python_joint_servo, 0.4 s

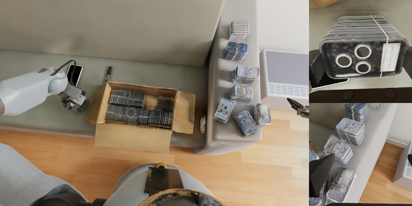R joints -132 28 104 114 61 -35 -35, 415 -444 438, 73 32 -61, 40 -92 0, 98. L joints 148 31 -68 -81 -5 -1 42, 418 478 87, 2 9 -100, -94 33 1, 84. Camera 116 33 1101, 31 3 -95, 10 -100 0
right.servo_j([-2.307, 0.493, 1.814, 1.994, 1.073, -0.619, -0.607])
right.gripper.move(0.098)
left.servo_j([2.577, 0.534, -1.194, -1.419, -0.089, -0.023, 0.728])
left.gripper.move(0.084)

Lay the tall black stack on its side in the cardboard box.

left.servo_j([2.520, 0.506, -1.191, -1.460, -0.078, -0.017, 0.769])
left.gripper.move(0.042)
